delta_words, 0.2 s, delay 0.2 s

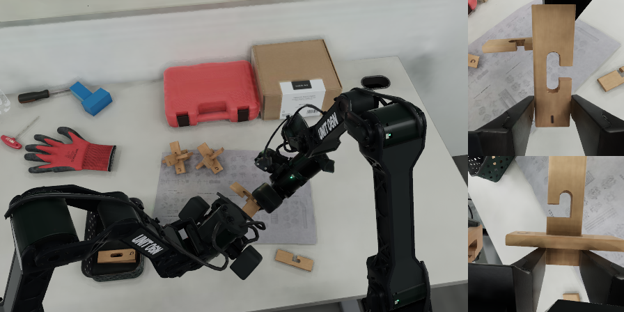R 64 825 428, -58 79 -18, 49 52 70, 28. L -1 797 355, 39 72 58, 72 15 -68, 28. Camera 949, 0 83 56, 100 0 0

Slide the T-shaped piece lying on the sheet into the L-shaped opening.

R right 0 close 28 L right 7 down 2 away 15 tipaway 1 ccw 2 tipright 2 close 28
